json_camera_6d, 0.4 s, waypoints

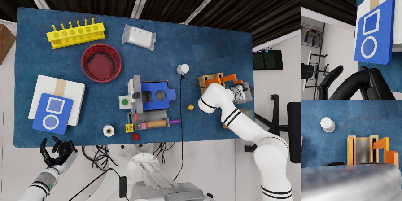R 331 -47 884, -32 -27 91, 94 -18 28, 28, tips -11 97 119, -29 120 145, -26 72 85, -38 80 64, -56 81 57. L -369 140 734, -77 -57 28, 30 6 95, 32, tips 24 95 113, 48 127 137, 41 79 83, 54 82 67, 68 86 54. Camera 949, 25 -6 -97
{"right": {"position": [0.331, -0.047, 0.884], "rotation": [-0.089, -0.947, -0.308, 0.943, -0.180, 0.279], "gripper": 0.028, "thumb": [-0.011, 0.097, 0.119], "index": [-0.029, 0.120, 0.145], "middle": [-0.026, 0.072, 0.085], "ring": [-0.038, 0.080, 0.064], "little": [-0.056, 0.081, 0.057]}, "left": {"position": [-0.369, 0.140, 0.734], "rotation": [0.561, -0.817, -0.129, 0.299, 0.055, 0.953], "gripper": 0.032, "thumb": [0.024, 0.095, 0.113], "index": [0.048, 0.127, 0.137], "middle": [0.041, 0.079, 0.083], "ring": [0.054, 0.082, 0.067], "little": [0.068, 0.086, 0.054]}}

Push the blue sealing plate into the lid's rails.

{"right": {"position": [0.331, -0.047, 0.884], "rotation": [-0.089, -0.947, -0.308, 0.943, -0.179, 0.280], "gripper": 0.033, "thumb": [-0.011, 0.097, 0.118], "index": [-0.029, 0.120, 0.145], "middle": [-0.026, 0.072, 0.085], "ring": [-0.038, 0.080, 0.064], "little": [-0.056, 0.081, 0.057]}, "left": {"position": [-0.371, 0.169, 0.755], "rotation": [0.786, -0.617, 0.024, 0.055, 0.110, 0.992], "gripper": 0.038, "thumb": [0.024, 0.095, 0.113], "index": [0.048, 0.126, 0.137], "middle": [0.041, 0.079, 0.083], "ring": [0.054, 0.082, 0.067], "little": [0.068, 0.086, 0.054]}}
